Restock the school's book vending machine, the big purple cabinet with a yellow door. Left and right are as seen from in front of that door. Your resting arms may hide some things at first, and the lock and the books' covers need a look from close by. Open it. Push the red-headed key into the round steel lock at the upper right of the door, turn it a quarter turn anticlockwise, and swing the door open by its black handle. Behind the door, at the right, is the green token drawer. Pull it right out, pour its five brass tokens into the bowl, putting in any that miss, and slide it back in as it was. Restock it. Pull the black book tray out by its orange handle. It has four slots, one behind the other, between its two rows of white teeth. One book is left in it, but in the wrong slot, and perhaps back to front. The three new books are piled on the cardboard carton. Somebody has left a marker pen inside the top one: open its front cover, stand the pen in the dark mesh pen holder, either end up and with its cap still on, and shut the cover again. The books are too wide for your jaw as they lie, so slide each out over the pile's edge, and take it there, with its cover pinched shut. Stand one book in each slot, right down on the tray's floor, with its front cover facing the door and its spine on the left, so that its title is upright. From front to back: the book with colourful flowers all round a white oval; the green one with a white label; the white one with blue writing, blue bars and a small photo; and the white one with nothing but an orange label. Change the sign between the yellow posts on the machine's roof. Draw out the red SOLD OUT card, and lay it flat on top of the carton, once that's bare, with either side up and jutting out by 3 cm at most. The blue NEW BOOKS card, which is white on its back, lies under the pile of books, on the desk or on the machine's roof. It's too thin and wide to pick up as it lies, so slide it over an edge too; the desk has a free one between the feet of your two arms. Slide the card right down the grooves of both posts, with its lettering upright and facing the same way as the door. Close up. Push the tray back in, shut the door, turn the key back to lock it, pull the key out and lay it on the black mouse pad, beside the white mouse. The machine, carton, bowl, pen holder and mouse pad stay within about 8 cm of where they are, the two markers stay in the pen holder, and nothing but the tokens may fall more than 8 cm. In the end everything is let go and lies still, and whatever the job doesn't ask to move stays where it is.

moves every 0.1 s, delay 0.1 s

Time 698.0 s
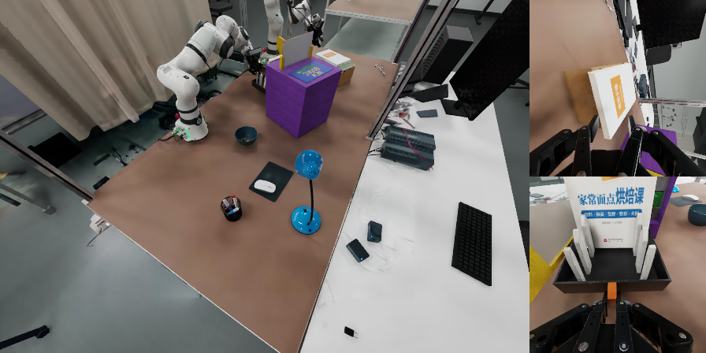C554 R490691625544570444421500439015e429603556 L614664707546543422515410460053e515543726

R501501503 L486513506489487501500
R501501503 L492508503494494500500
R501501503 L495505500496497500500
R501501503 L497501499
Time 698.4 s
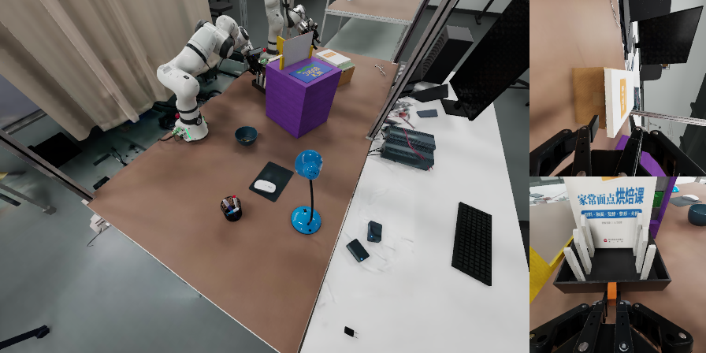C554 R490691625544570444421500439015e429603556 L611668709557536426521407471053e516543727

R501501503 L497500498
R501501503 L497500498
R501501503 L497500498
R501501503 L497501498
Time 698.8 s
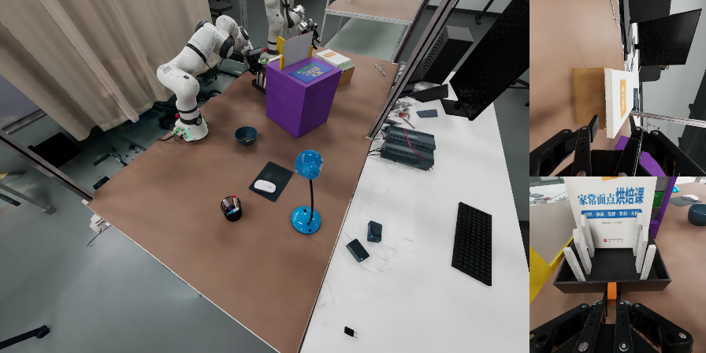C554 R490691625544570444421500439015e429603556 L611668709557535426521406473053e517543728

R501501503 L497501498
R501501503 L498501498
R501501503
R501501503
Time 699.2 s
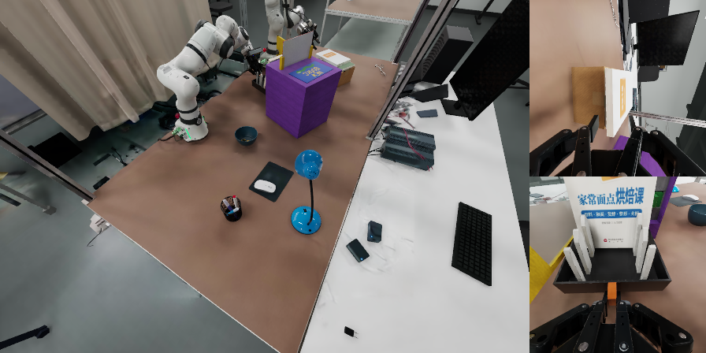C554 R490691625544570444421500439015e429603556 L610668709558534426521406474053e517543728

R501501503
R501501503
R501501503
R501501503
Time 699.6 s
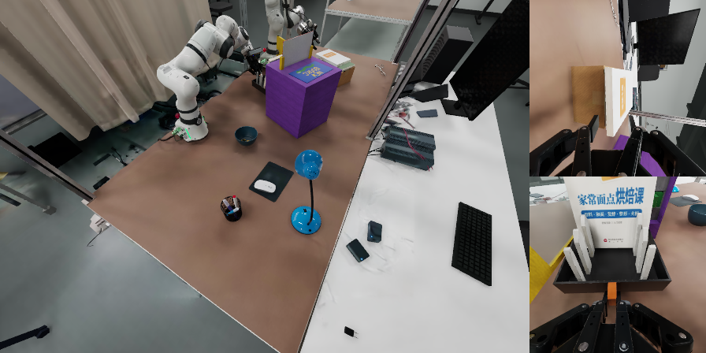C554 R490691625544570444421500439015e429603556 L610668709557534425521406474053e518543727

R501501503
R501501503 L504506498495501496500
R501501503 L507513496489501491500
R501501503 L511522496483501487500
R501501503 L515535500480500486500
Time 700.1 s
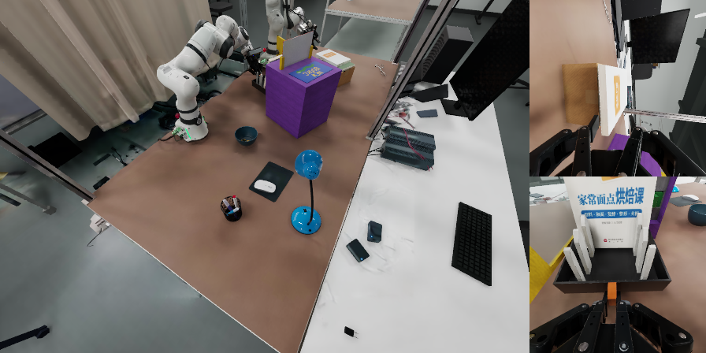C554 R490691625544570444421500439015e429603556 L610666706558524422514403481053e525545729

R501501503 L514540504483500489500
R501501503 L512544506487501492500
R501501503 L507539505493501497500
R501501503 L506525504497501498500
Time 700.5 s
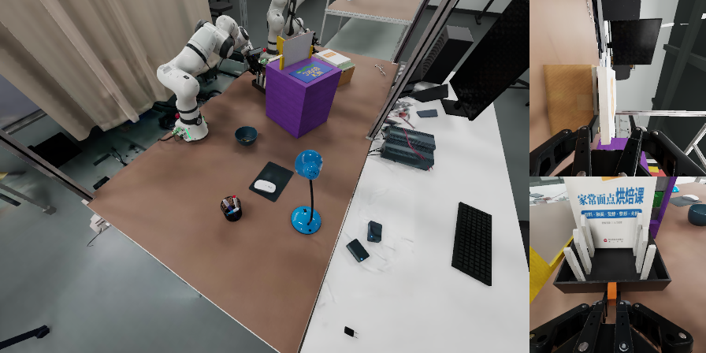C554 R490691625544570444421500439015e429603556 L613672705560502420502400498053e556554734

R501501503 L511512496
R501501503 L516502489
R501501503 L520498482
R501501503 L520499478
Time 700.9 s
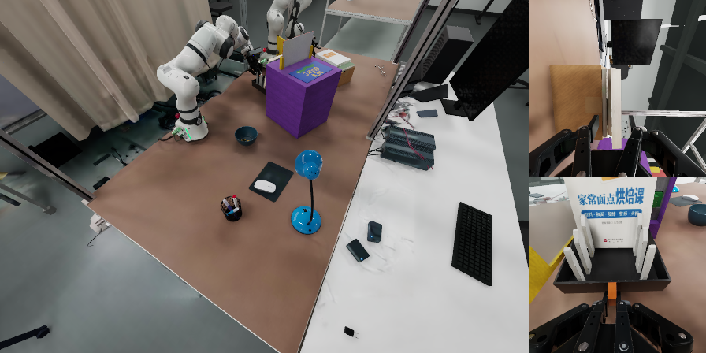C554 R490691625544570444421500439015e429603556 L615677704560500420501400501053e566561736

R501501503 L520500475
R501501503 L520501475
R501501503 L517502479
R501501503 L514503483503501502500
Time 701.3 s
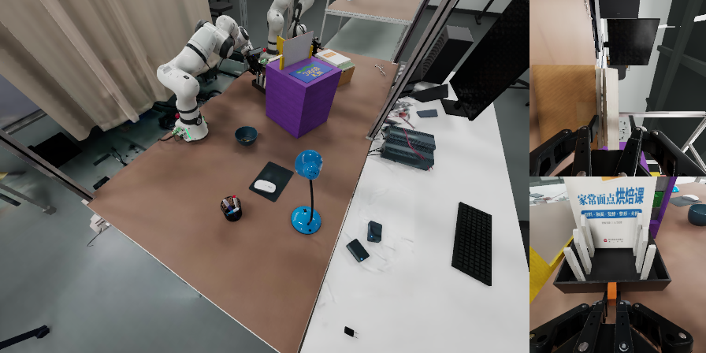C554 R490691625544570444421500439015e429603556 L620676697560497420499400502053e568561733

R501501503 L510503490503501502500
R501501503 L507503495503501503500
R501501503 L505503498503501503460
R501501503 L504503499503501503460
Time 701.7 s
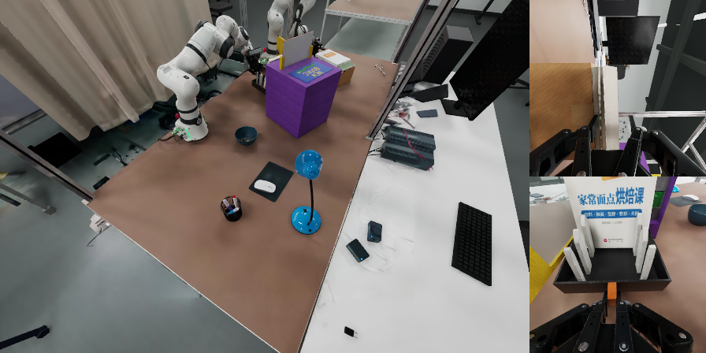C554 R490691625544570444421500439015e429603556 L622676694560497420498400502051e568561731

R501501503 L504503499503501503460
R501501503 L504503499503501503461
R501501503 L504501499502501502471
R501501503 L502502499502500502480
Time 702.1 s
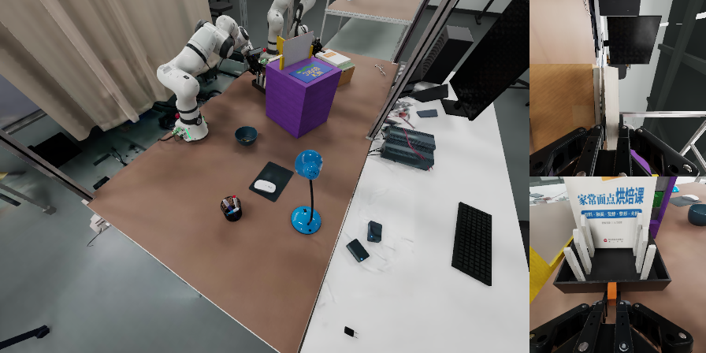C554 R490691625544570444421500439015e429603556 L623677694560498420499400501020e568561731

R501501503 L501502500501500501480
R501501503 L500502500500500501480
R501501503
R501501503
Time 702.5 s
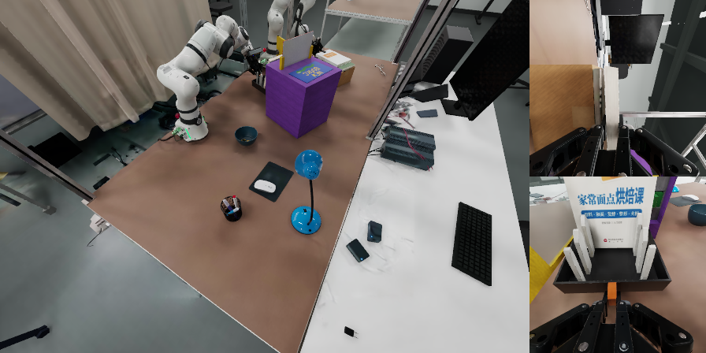C554 R490691625544570444421500439015e429603556 L623677693559500419500400500020e567560730

R501501503
R501501503
R501501503
R501501503
R501501503
R501501503
R501501503
R501501503 L498490502
R501501503 L497478503
R501501503 L494462501499507500490
R501501503 L491446498498513499490
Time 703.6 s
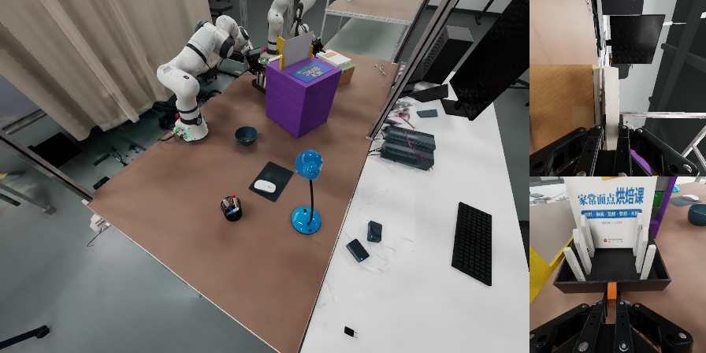C554 R490691625544570444421500439015e429603556 L624676694559501419502400500020e566559729

R501501503 L484429485496525497490
R501501503 L480417473494534496490
R501501503 L477412460493541495490
R501501503 L474412451492544495490
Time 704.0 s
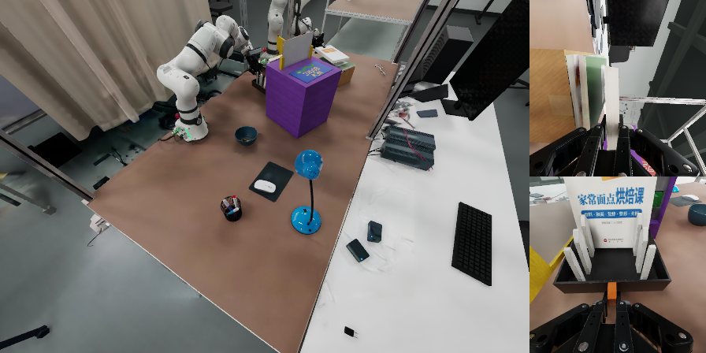C554 R490691625544570444421500439015e429603556 L619664690539501408505400501020e556553728

R501501503 L470414445493546494490
R501501503 L466418443493547495490
R501501503 L464421443495548494490
R501501503 L463422446496548494490
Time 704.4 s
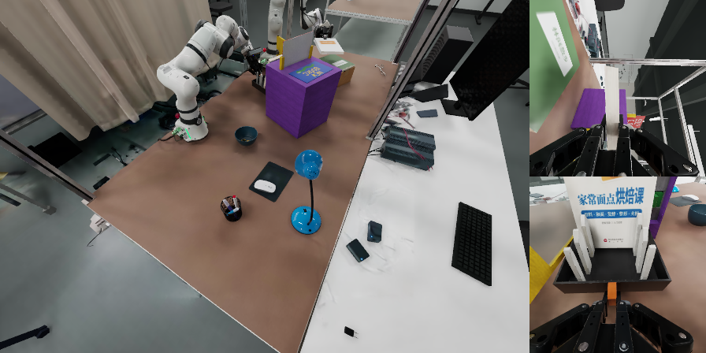C554 R490691625544570444421500439015e429603556 L612645674497498400503400502020e550549724

R501501503 L462423449498548492490
R501501503 L461424452499548491490
R501501503 L460425455501547488490
R501501503 L459426457501546487490
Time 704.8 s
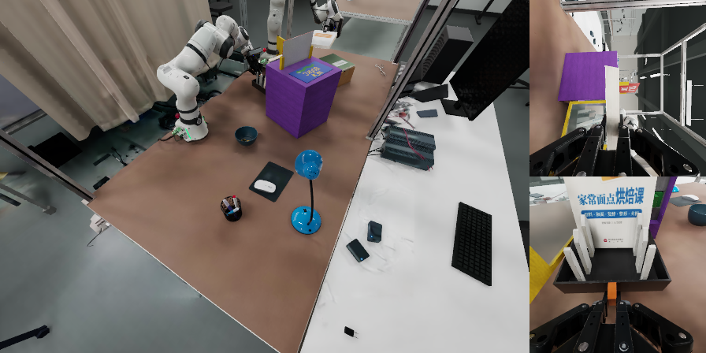C554 R490691625544570444421500439015e429603556 L603628655454501411496400501020e548549718

R501501503 L458427460502545484490
R501501503 L458428462502544483490
R501501503 L457430464502542480490
R501501503 L457432466502541479490
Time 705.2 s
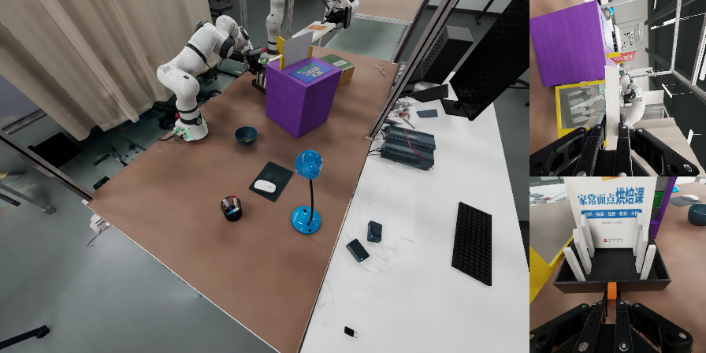C554 R490691625544570444421500439015e429603556 L593613640425512435482402502020e547548712

R501501503 L456435467501539476490
R501501503 L456438468500538475490
R501501503 L455441468499536473490
R501501503 L455444468498535472490
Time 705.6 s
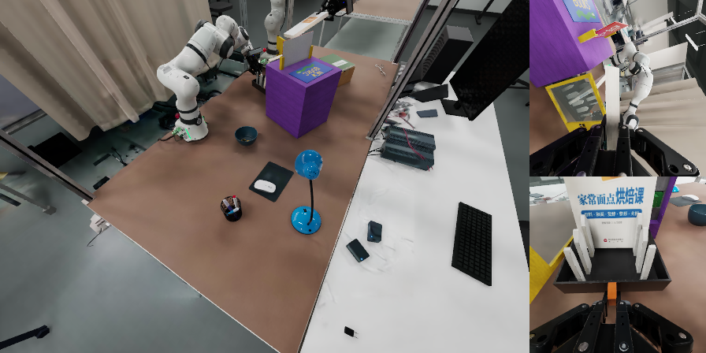C554 R490691625544570444421500439015e429603556 L577595623412537470458410513020e544548705

R501501503 L454448468497533470490
R501501503 L454451467496532469490
R501501503 L454457466494530468490
R501501503 L456462462492528467490
